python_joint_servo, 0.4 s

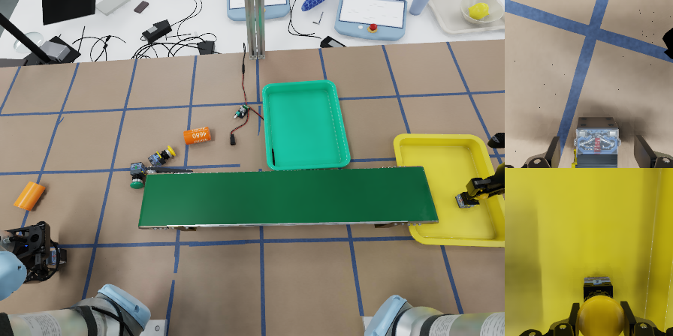R joints 47 -83 125 -132 -89 -42, 415 -574 72, 0 0 -100, 1 -100 0, 40. L joints -31 -89 -146 -35 91 132, 275 581 21, 0 -1 -100, -96 -29 0, 71. Camera 184 -18 792, 41 5 -91, -1 -100 -6
right.servo_j([0.824, -1.453, 2.187, -2.304, -1.550, -0.741])
right.gripper.move(0.040)
left.servo_j([-0.548, -1.560, -2.541, -0.615, 1.581, 2.304])
left.gripper.move(0.071)

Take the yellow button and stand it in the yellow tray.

right.servo_j([0.824, -1.452, 2.188, -2.307, -1.550, -0.740])
right.gripper.move(0.071)
left.servo_j([-0.550, -1.563, -2.541, -0.610, 1.581, 2.302])
left.gripper.move(0.031)
